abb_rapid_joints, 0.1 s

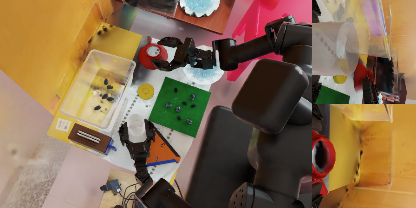R joints 6 -39 32 -80 -38 -26 -18, 476 -317 48, 97 2 -23, 2 -100 0, 82. L joints -12 21 -35 -63 16 -22 -38, 441 6 40, 45 -87 -21, -89 -46 0, 71. Camera 252 300 1317, 10 -29 -95, -95 -32 0
T_ROB_R: MoveAbsJ [6.0,-39.1,32.3,-80.5,-37.7,-26.1,-18.4], vmax, fine, tool0;
T_ROB_R: g_MoveTo 82.0;
T_ROB_L: MoveAbsJ [-11.8,21.4,-35.1,-62.6,16.4,-22.2,-38.5], vmax, fine, tool0;
T_ROB_L: g_MoveTo 70.9;

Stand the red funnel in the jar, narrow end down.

T_ROB_R: MoveAbsJ [4.9,-38.5,32.4,-79.3,-37.8,-25.5,-17.9], vmax, fine, tool0;
T_ROB_R: g_MoveTo 82.4;
T_ROB_L: g_MoveTo 29.3;
